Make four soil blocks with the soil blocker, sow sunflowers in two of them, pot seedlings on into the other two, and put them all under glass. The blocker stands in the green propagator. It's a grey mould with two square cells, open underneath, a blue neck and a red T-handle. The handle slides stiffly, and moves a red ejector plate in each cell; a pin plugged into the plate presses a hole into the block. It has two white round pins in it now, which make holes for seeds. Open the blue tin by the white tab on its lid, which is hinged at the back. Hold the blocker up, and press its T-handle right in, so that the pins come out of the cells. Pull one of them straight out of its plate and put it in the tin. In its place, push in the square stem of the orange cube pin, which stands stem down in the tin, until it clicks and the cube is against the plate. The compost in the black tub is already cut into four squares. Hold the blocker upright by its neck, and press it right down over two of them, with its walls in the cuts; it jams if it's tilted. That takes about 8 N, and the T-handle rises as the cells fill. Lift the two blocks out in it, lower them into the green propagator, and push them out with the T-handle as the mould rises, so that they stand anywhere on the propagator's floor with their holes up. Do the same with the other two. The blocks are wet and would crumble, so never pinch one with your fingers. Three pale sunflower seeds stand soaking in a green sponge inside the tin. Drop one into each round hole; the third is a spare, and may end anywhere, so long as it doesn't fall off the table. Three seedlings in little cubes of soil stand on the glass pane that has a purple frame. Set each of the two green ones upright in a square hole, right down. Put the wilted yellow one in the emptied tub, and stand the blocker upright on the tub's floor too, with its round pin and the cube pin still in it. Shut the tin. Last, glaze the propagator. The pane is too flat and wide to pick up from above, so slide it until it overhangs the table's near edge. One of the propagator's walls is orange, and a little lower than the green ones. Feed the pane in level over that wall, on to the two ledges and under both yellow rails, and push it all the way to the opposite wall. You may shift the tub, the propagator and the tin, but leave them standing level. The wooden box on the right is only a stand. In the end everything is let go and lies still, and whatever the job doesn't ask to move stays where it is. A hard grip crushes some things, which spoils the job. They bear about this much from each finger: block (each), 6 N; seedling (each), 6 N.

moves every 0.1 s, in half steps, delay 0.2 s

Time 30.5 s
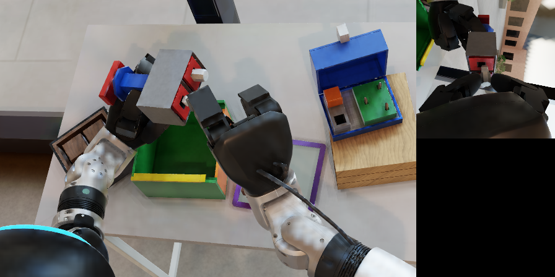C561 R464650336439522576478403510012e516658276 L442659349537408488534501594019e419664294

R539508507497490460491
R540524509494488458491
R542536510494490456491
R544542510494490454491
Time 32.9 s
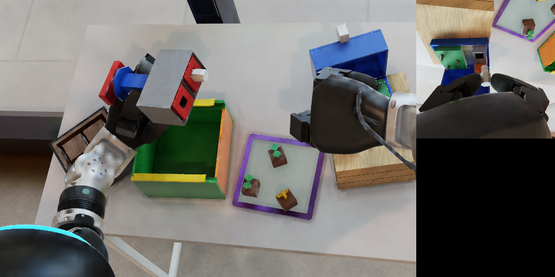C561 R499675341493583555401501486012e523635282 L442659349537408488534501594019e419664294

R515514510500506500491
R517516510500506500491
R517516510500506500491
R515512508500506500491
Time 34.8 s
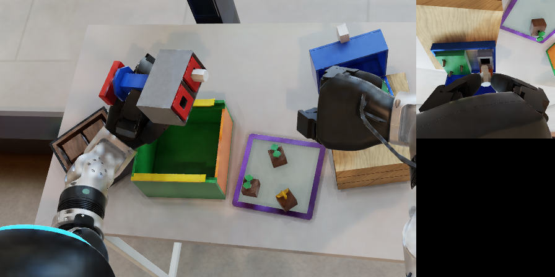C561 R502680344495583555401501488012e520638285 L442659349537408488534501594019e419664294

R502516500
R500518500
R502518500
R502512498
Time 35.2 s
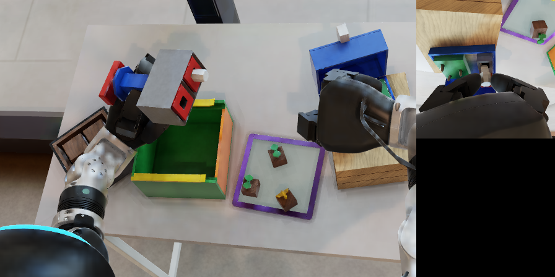C561 R502682344494583555401501489012e519639286 L442659349537408488534501594019e419664294

R502506498
hold
hold
hold
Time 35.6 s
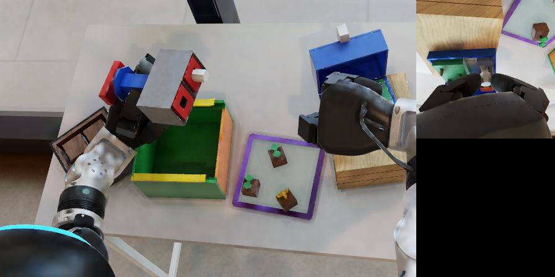C561 R502684344494583556401501489012e519640286 L442659349537408488534501594019e419664294

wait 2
R500502500500500498531
R500502500500500498531
R502502500500500498524
R500500500500500500516
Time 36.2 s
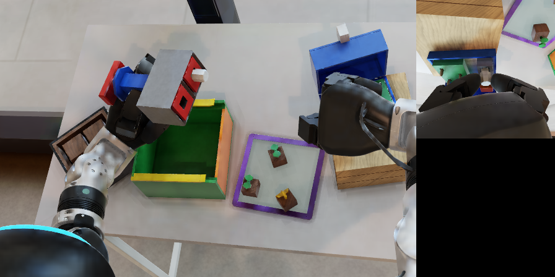C561 R502684344494583556401501488013e519640286 L442659349537408488534501594019e419664294

R500500500500500500511
R498498500500500500509
R500498500500500500507
R500500500500500500506
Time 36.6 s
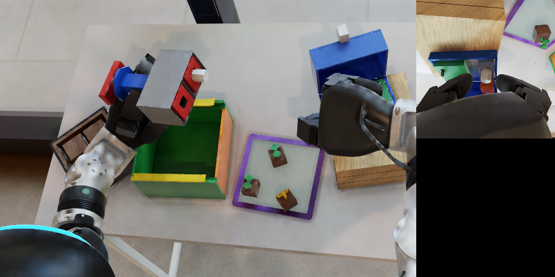C561 R502684344495583555401502489031e519640286 L442659349537408488534501594019e419664294

R498500500500500500505
R498500500500500500505
R498500500500500502505
R500498500500500502505
R497484510506502501505
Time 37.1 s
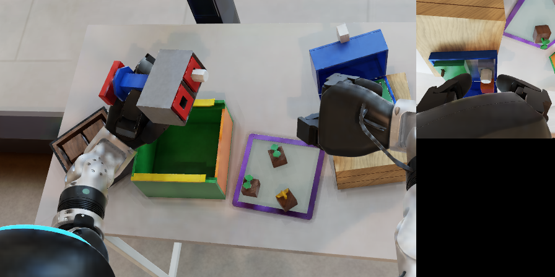C561 R502684344496583555401502489033e519640286 L442659349537408488534501594019e419664294

R492470517510504503505
R493474525512506502505
R491482525511504505505
R493490525508504503505
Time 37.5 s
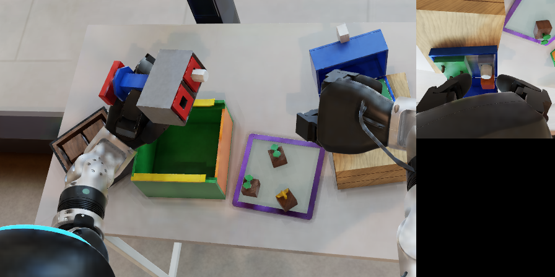C561 R502682345496582558401502490033e519640286 L442659349537408488534501594019e419664294

R497490523508506503505
R497490521510506503505
R497492523510504503505
R498496516506504501505
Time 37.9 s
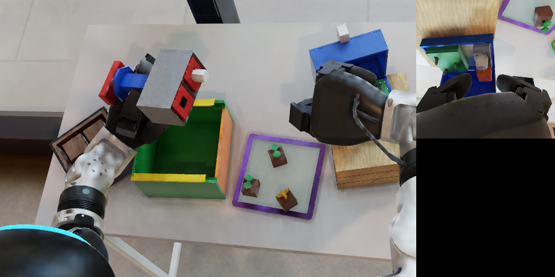C561 R500681349496579561400501492033e518640287 L442659349537408488534501594019e419664294

R503498510
R503494506
R503494506
R501496504
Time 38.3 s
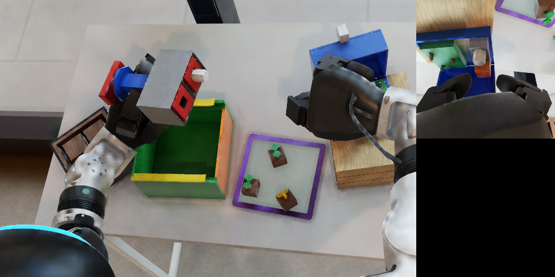C561 R499681351496577563400500493033e516641288 L442659349537408488534501594019e419664294

R501496504
R498496502
R498496502
hold
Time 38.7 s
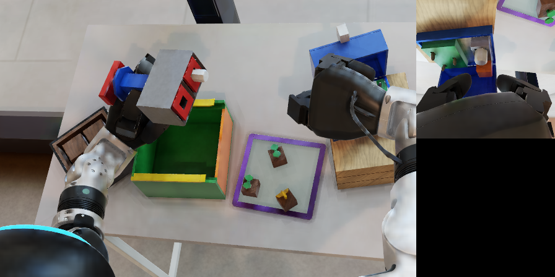C561 R500681351497577564400500494033e516641288 L442659349537408488534501594019e419664294

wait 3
R500506502
R500512502
R502516502
R504520497
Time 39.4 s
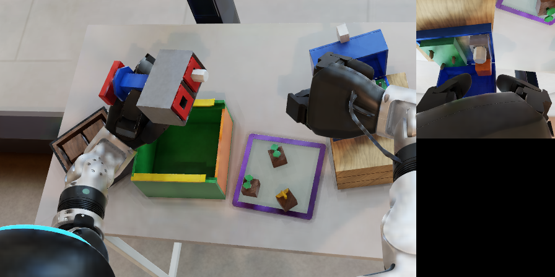C561 R499681352496577564400500494033e516641289 L442659349537408488534501594019e419664294

R505526495
R503528495
R505522495
R507514495
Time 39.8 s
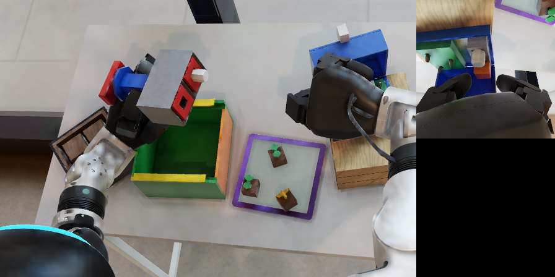C561 R499683352496576565400499494034e514643290 L442659349537408488534501594019e419664294

R503510494
R503510494
R501510494
R503510494
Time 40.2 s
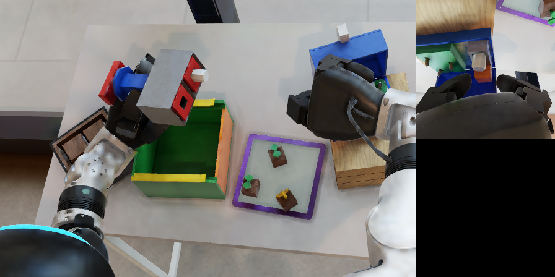C561 R500684353496576565400499495034e513644290 L442659349537408488534501594019e419664294

R501508496
R500504498
hold
hold
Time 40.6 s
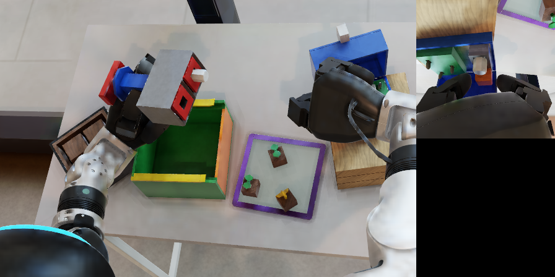C561 R500685352497576564400500494034e513644290 L442659349537408488534501594019e419664294

hold
R500502500500500500464
R500500500500500500464
R500500500500500500477
R500500500500500500483
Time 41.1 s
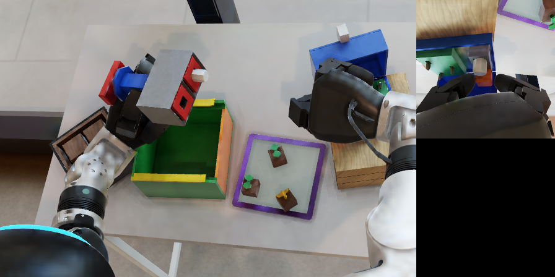C561 R500685352497577564400500494023e513644290 L442659349537408488534501594019e419664294

R502500500500500500484
R500500500500500500484
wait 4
R500478500
R500458500
R498418500
R492388503
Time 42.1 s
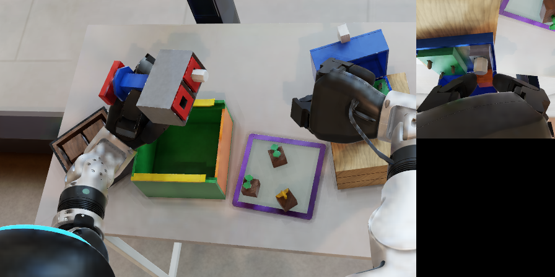C561 R500684351497577564400501494020e514643289 L442659349537408488534501594019e419664294

R471400494503502520490
R457430484503506534490
R453450482504510546490
R449460485507510550490
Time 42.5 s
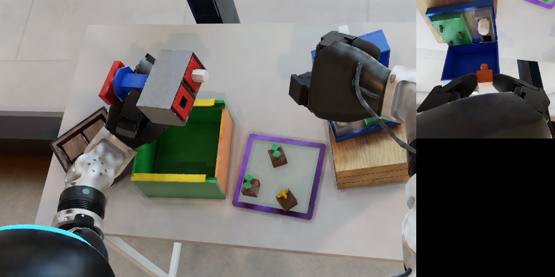C561 R501669351497577564400498497020e520635285 L442659349537408488534501594019e419664294

R454464486507514550490
R458462486509514549490
R458458486509514549490
R460460485508516547490
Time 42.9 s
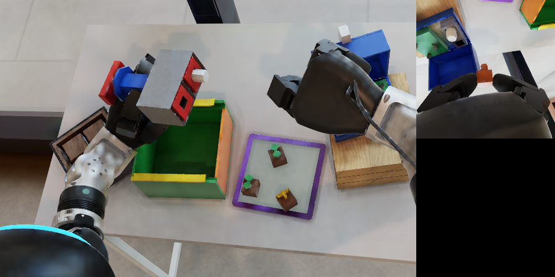C561 R494665347482574565404472505020e524637279 L442659349537408488534501594019e419664294

R462458487508516547490
R462460485508516547490
R464460485508516547490
R463462483508516547490
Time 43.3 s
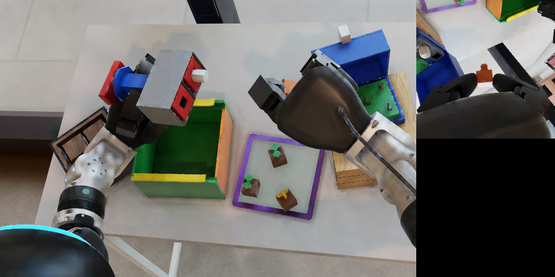C561 R487662343470567568416448513020e526641275 L442659349537408488534501594019e419664294

R463464483508516547490
R463462483508516545490
R463462483508516545490
R467464482508516545490e478552489
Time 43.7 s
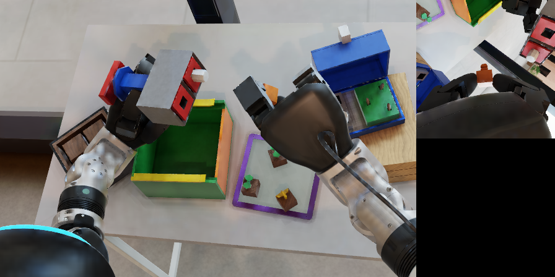C561 R481658340460556573435427520020e525647272 L442659349537408488534501594019e419664294

R467466480508516545490e472558490
R471466480508516545490
R469464480510516541490
R471468482509516539490
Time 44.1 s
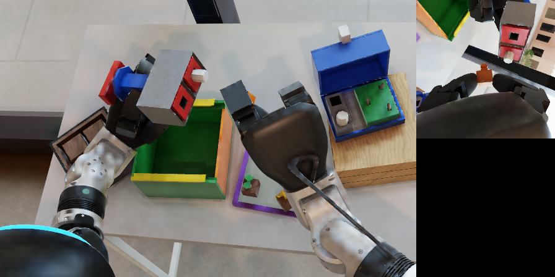C561 R475655337454543577460412525020e521656270 L442659349537408488534501594019e419664294

R480474485508512527490
R481484491506506515490
R481492496505502505490
R478494499
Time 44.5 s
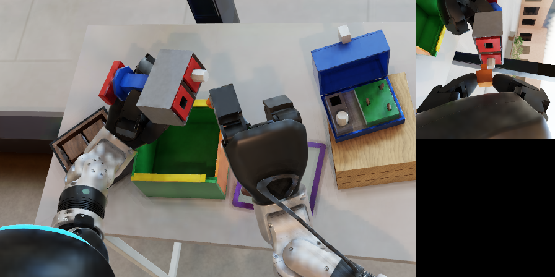C561 R470652335452532582481405526020e515663270 L442659349537408488534501594019e419664294

R482496500
R482496498504500501490
R482496498
R482494500505500503490
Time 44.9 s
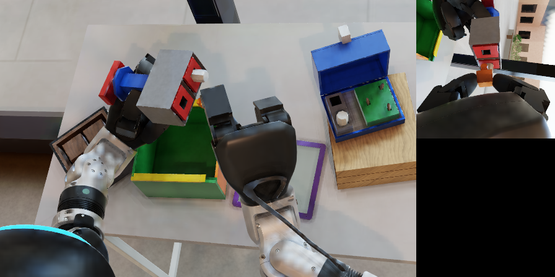C561 R467652335453530583483405526020e512665272 L442659349537408488534501594019e419664294

R488494500
R494492497
R497490494
R497490494
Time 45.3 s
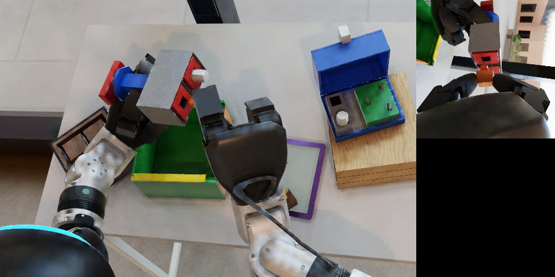C561 R465653336453530583485405526020e510666273 L442659349537408488534501594019e419664294

R495490495
R495490495
R497492494
R497494496
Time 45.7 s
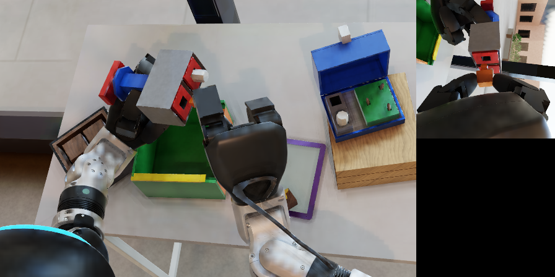C561 R465652336453530583484404525020e510666273 L442659349537408488534501594019e419664294

hold
hold
hold
R498502498505498505490
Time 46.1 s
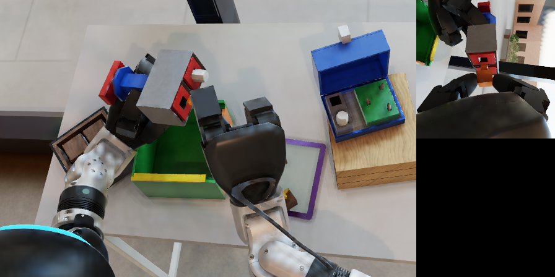C561 R465651335453528584485404524020e510666273 L442659349537408488534501594019e419664294

R495504495511496509490
R492508499509498507490
R491508505
R487508508
R487508508
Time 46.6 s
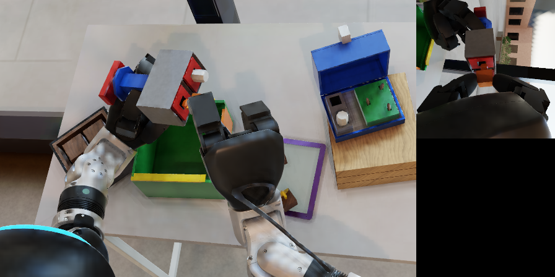C561 R463651335450522584488402518020e508667273 L442659349537408488534501594019e419664294

R487506508
R485504506
R483504506
R484502504
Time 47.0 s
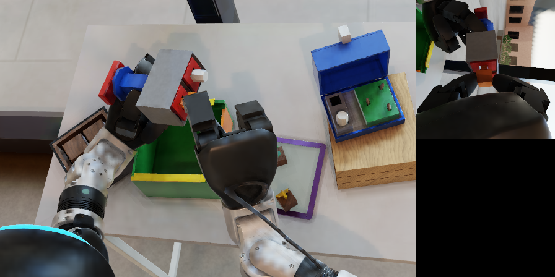C561 R462653336451522584489402519020e506668274 L442659349537408488534501594019e419664294

R490502503
R494500501
R496500501
hold
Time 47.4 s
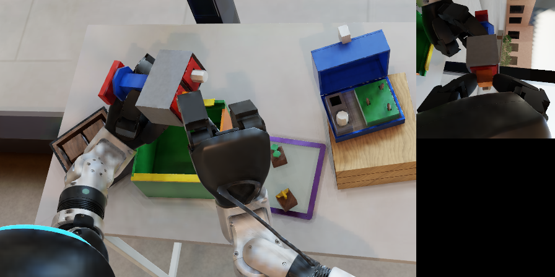C561 R460653336451522584489402519020e505668274 L442659349537408488534501594019e419664294

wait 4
R502498500502498500523
R506498497502498500523
R529490490500498502519
R554484485496502503512
R549468491480500505509
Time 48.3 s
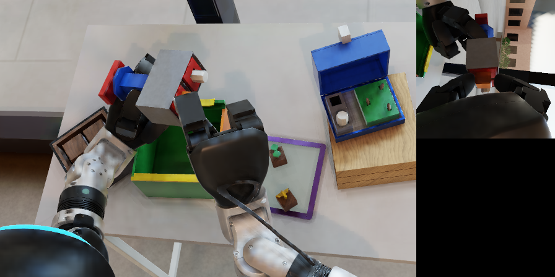C561 R459653336450521584488402517025e505668275 L442659349537408488534502594019e419664294

R524454501467498507507
R509452509457498508506
R506458511455500508505
R504472514452500506505 L490498499498496514490
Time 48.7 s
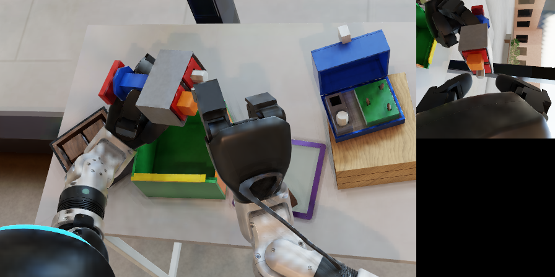C561 R465647335448531580488405529032e512664274 L442659349537408488534502594019e419664294

R506484515452500506505 L480494499498492527490
R506494515452500506505 L471496498497488539490
R506500515452500506505 L471500498498488543490
R504504516452500504505 L469506498498486545490
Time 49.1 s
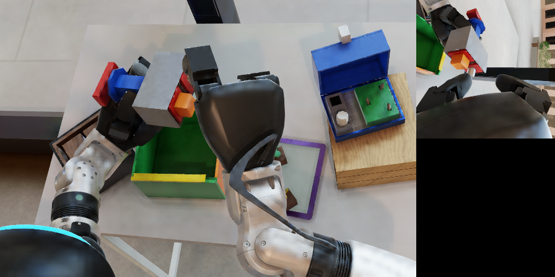C561 R465641337445549568489415552032e511659281 L439659349546412491530506595019e418666291

R504506516450500507500 L470508500498486543490
R504506516450500507500 L468508500496486543490
R507508519450502507500 L467510498496486543490
R507508519452502504500 L467510498496484543490
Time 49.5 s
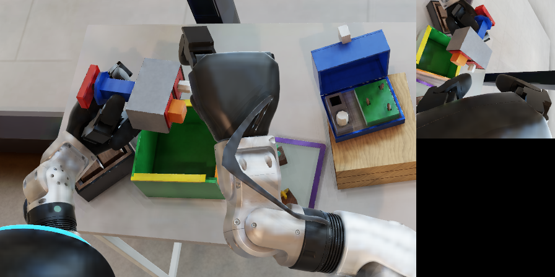C561 R463641339442564551489432572033e510652288 L434661348567426497520515597019e414669288

R506508517452502506500 L467512498496484543490
R506508517450502507500 L467510498496484545490
R506506517450500507500 L466512499496484545490
R507504519452500506500 L464512499496484545490
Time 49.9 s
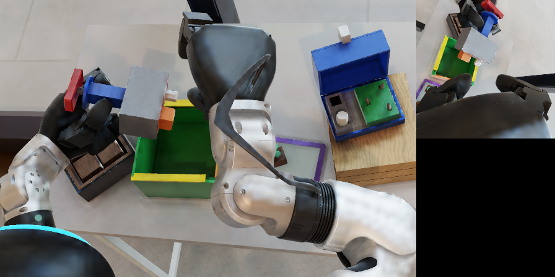C561 R463641342441574532488453588033e508645293 L428663348583445505508521597019e410670286

R504504518452500506500e484468516 L464512499496484543490
R504504518452502506500e482468517 L464512499496482545490
R505500520454502506500 L464512499496482543490
R508528517465502507500 L464512499498484543490
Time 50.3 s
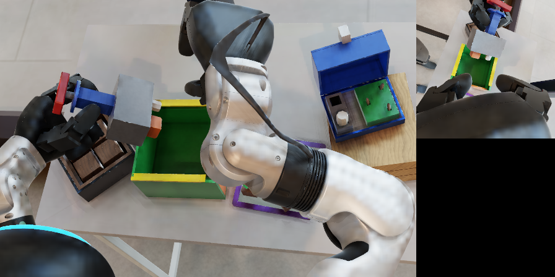C561 R462643344439579508487480597033e506639297 L423665348594469513494524597019e405669284

R505564509471500506500 L462512499497484541490
R505558505482500504500 L472510500498488531490
R505524507492502503500 L470508500496486533490
R505502505 L464510499497484537490
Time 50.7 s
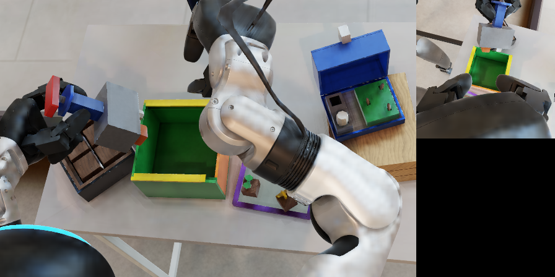C561 R462649346437577491486500599033e503638298 L418667348597491520482523596019e401669283

R506500503 L457512498496480543490
R505498503 L455514498496480545490
R505498503 L456512500496480545490
R506498503 L455512498496480547490
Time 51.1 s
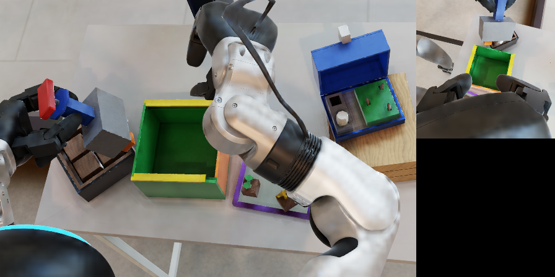C561 R462651346437577490486501599033e503639298 L414669347596511526472520594019e398668282

R504496501 L453512498498480547490
R504496501 L451512499498480547490
L454512500498480547490
L452512501498478547490
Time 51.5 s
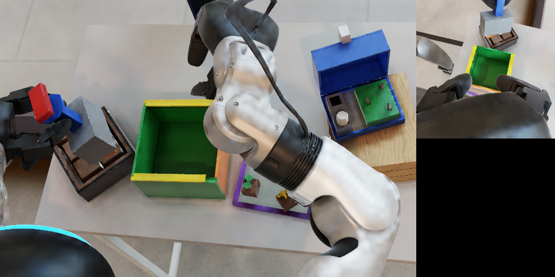C561 R462651346436576490487502599033e503639298 L409671347587536533460514591019e395666282

L462518499498482533490
L468520500501486520490
L474518500502490512490
L476516501501492510490
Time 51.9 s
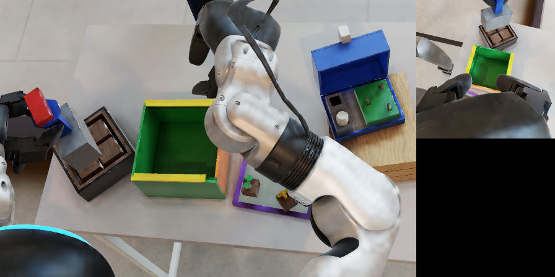C561 R462651346436576490487502599033e503639298 L404674346575554538452507587019e393666281

L476514501503492510490
L478514501503492510490
L478514501503492510490
L478510503503492508490
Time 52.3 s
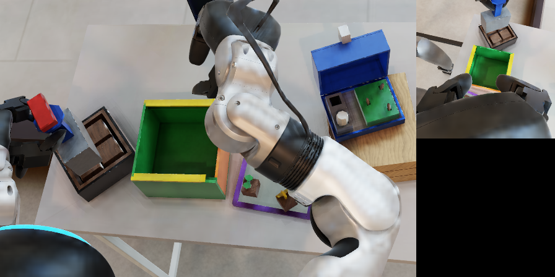C561 R463651346436576490487502599033e503639298 L404677346574556538451506587019e393666280

L478504501503494506490
L478500501503494506490
L478498501503492506490
L478496501503492506490
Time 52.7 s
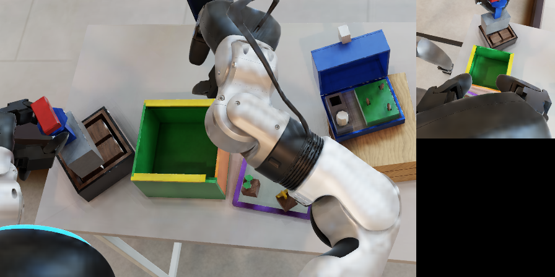C561 R463651346436576490487502599033e503639298 L404679346573557538451505587019e394667279

L478496501503492506490
L482498500501494504490
L488498502
L494500501
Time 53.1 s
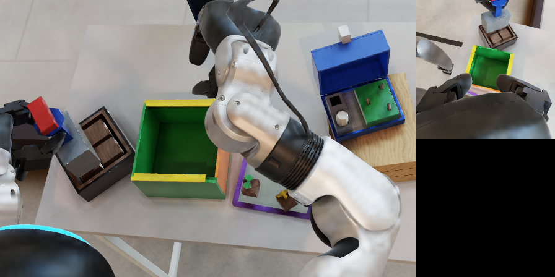C561 R463651346436576490487502599033e503639298 L402679346571558540449504586019e394667279

hold
hold
hold
hold
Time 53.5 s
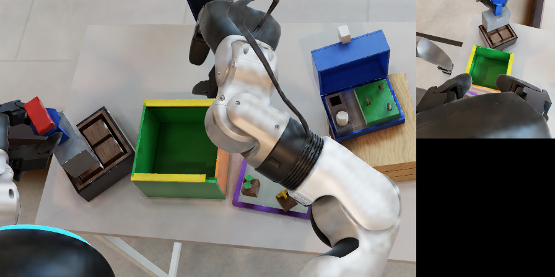C561 R463651346436576490487502599033e503639298 L401679346570558541448503585019e394667279

L498500502504500501490
L499500504507500505490
L498500502506500503490
hold
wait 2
